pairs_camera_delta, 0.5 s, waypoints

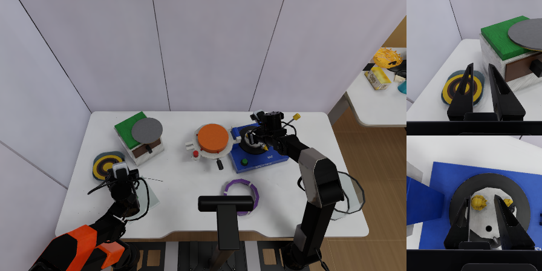R 211 -17 1008, -30 -18 94, 92 -32 23, 31. L -299 91 828, -37 -72 59, 92 -19 34, 20. Camera 943, 2 -53 -85

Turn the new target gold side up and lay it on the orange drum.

R: position x=+0 y=+0 z=+0 grip=+1 | L: position x=+52 y=-30 z=+3 rotation rx=+14.0 ry=+16.1 rz=-24.7 grip=+5
